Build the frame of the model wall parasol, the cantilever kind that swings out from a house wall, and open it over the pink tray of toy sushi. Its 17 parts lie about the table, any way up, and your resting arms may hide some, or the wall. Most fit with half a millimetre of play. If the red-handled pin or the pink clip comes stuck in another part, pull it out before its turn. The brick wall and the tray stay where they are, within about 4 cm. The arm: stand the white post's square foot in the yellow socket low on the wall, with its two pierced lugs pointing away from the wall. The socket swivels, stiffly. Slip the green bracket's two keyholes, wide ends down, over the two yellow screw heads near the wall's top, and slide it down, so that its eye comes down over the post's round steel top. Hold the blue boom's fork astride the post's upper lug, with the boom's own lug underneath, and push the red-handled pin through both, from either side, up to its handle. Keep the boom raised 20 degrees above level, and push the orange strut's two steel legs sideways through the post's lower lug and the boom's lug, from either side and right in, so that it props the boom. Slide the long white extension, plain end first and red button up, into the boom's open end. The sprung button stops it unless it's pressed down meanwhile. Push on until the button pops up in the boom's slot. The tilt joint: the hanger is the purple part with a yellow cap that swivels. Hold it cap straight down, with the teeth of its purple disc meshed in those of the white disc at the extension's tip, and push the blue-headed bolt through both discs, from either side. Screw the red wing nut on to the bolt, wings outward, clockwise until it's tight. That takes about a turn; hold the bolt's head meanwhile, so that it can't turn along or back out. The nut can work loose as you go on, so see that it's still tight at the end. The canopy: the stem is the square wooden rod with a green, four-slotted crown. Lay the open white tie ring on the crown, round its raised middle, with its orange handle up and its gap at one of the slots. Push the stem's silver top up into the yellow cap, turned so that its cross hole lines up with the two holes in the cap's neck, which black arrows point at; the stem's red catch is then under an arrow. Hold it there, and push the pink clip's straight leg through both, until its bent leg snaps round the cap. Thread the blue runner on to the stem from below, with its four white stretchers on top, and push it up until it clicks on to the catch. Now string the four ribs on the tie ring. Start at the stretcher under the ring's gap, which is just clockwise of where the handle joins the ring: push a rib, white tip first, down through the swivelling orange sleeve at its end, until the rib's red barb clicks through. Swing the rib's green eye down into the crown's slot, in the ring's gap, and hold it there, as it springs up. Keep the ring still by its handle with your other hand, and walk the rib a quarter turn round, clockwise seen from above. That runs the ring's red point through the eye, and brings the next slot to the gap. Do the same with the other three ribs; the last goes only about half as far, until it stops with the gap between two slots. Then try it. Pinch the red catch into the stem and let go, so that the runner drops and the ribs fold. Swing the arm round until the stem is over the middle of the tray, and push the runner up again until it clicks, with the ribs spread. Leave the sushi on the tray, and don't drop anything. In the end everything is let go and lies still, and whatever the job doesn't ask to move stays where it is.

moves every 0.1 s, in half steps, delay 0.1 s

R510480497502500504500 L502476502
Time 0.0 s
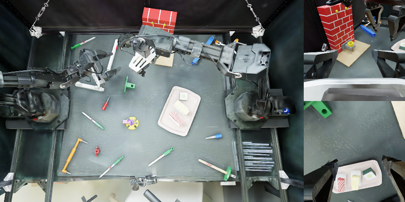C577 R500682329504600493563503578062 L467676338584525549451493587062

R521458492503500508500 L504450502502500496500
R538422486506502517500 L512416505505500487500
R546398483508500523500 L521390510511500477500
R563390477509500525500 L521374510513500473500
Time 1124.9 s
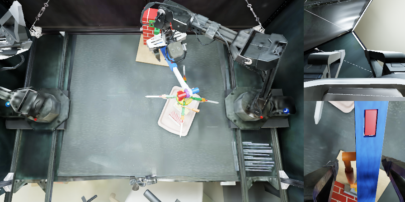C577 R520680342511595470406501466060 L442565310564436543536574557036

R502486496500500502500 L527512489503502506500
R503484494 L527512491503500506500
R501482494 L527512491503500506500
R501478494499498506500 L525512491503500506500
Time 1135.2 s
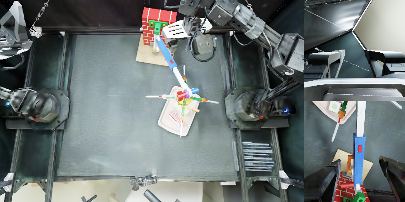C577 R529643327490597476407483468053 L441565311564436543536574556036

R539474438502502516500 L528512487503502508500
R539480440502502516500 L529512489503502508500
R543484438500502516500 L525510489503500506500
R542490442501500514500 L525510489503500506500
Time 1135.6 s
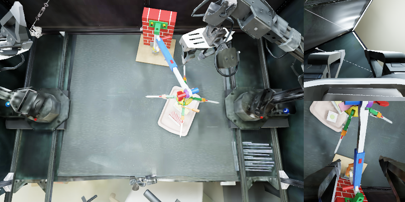C577 R538637316479596479409473468053 L442565310565437542536574557036

R544498442501500514500 L525510489504500504500
R542504444499502514500 L525510489503502506500
R538504450499502514500 L528510487503502506500
R526508463497500508500 L527510489503502506500
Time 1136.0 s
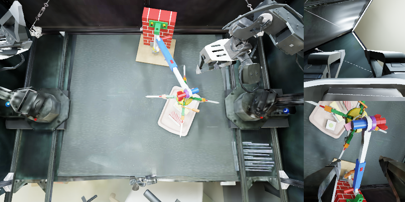C577 R547635306469593481412464469053 L442565310564436542536574557036

R519512472497500506500 L527512491501502506500
R515516475497500506500 L527510491501500506500
R512516479 L527510491503500506500
R508514483496502502500 L527512489503500506500
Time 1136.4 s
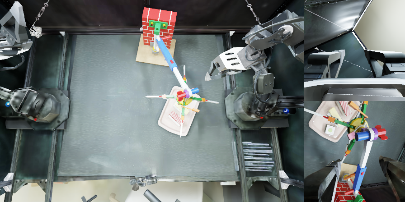C577 R552635302463591481414459468053 L442565310564436543536574556036

R503516486496502502500 L527512489503500506500
R501514488 L527512489503500506500
R501514488 L527510489503502506500
R501514488496500500500 L529512489503502506500
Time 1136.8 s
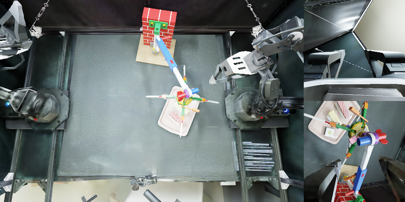C577 R554635300461590481415457469053 L441565311564436543536574556036

R501516488 L529512489503502508500
R497514494 L527512489503500508500
R490514497 L527512491503500506500
R488514499 L525510491503500506500
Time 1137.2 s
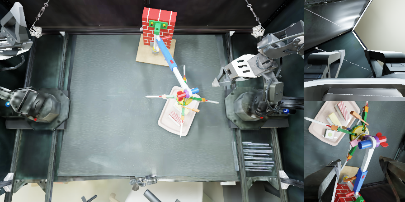C577 R556636298459589481416455469053 L442565310565436542536574556036

R488514501 L527512489503500506500
R490514501 L525510491501500506500
R490514501 L527512491503500506500
R488512501 L527512489503500506500
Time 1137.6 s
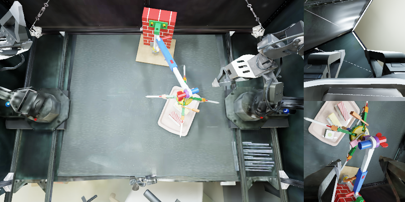C577 R556636298459589481416455469053 L442565310564436543536574556036

R488514501 L527510489503502506500
R488514503 L527510489503502506500
R488512501 L527510489503500506500
R490514501 L525512491503500506500
R488514501 L527512491503500506500
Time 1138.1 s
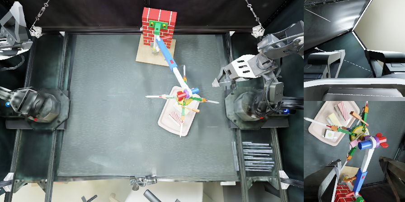C577 R556636298459589481416455469053 L442565310564436543536574556036

R488512501 L527512489503500506500
R488514501 L525510489503500506500
R488512501 L527512489503502506500
R490514501 L529512489503500508500
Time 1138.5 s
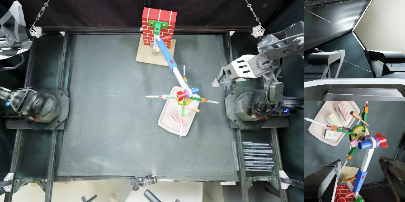C577 R556636298459589481416455469053 L442565310564436543536574556036

R488512501 L527512489503500506500
R488514501 L527512491503500506500
R488512501 L529512489503502506500
R488514501 L527512489503502506500
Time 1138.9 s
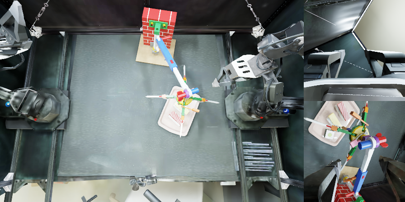C577 R556636298459589481416455469053 L442565310564436542537574556036

R488512501 L527512489503500508500
R488512503 L527514489503500508500
R488514501 L527512491503500506500
R488512501 L527510489503502506500
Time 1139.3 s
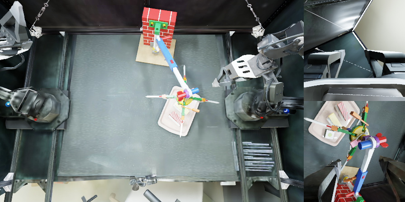C577 R556636298459589481416455469053 L442565310564436543536574557036

R488512501 L527510489503502506500
R488512501 L527512489503500506500
R488512501 L525510493501500506500
R490514503 L525510491501500506500
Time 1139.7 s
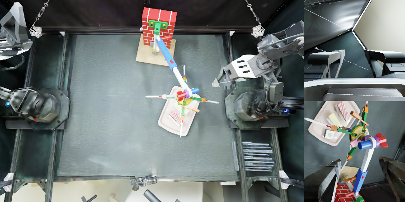C577 R556636298459589481416455469053 L442565310564436542536574557036

R490514503 L527512491503500506500
R488514503 L527512489503500506500
R488512501 L527512489503500506500
R488514501 L527512489503502506500
R488512503 L528512487503502506500
R488514503 L527512489503502506500
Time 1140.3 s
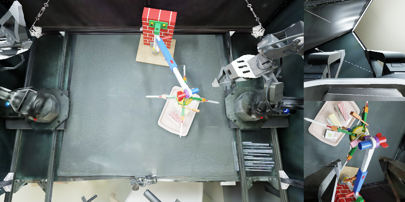C577 R556636298459589481416455469053 L442565310564436542536574556036

R490514503 L529514489503500508500
R488512503 L527512491503500506500
R488512503 L527512489503500506500
R488512501 L527512489503500506500
R490512503 L529514489503502508500
R490512501 L530512487503502508500
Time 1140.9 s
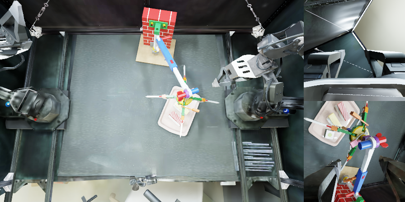C577 R556636298459589481416455469053 L441565310564436543536574557036

R488512503 L529514489503502506500
R488512503 L525510491503500506500
R488512501 L527512491503500506500
R488512503 L527512491503500506500
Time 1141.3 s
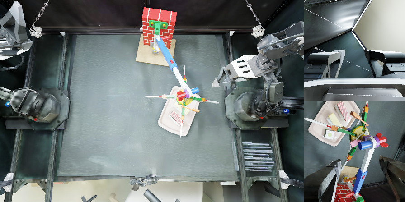C577 R556636298459589481416455469053 L442565310564436542537574556036

R488512501 L527512491503500506500
R488512503 L527514491503500508500
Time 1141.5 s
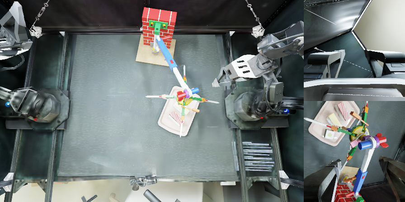C577 R556636298459589481416455469053 L442565310564436542537574556036

done
